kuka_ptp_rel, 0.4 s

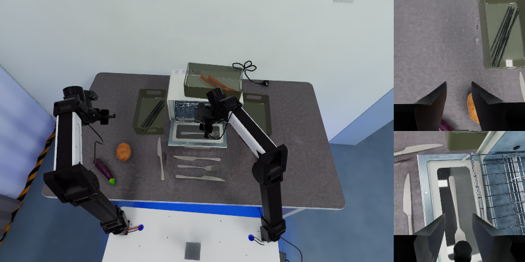R joints 30 124 118 -59 -17 -51, 427 -8 152, 20 45 -87, 98 -15 14, 36. L joints 20 98 96 -61 10 19, 398 418 205, 47 -1 -88, 0 -100 0, 34. Camera -90 8 939, 52 0 -85, 4 -100 2

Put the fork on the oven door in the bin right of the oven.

R: PTP_REL {A1 1.30, A2 5.15, A3 2.41, A4 -1.74, A5 2.11, A6 -3.37}
R: GRIP(36.6)
L: GRIP(35.5)
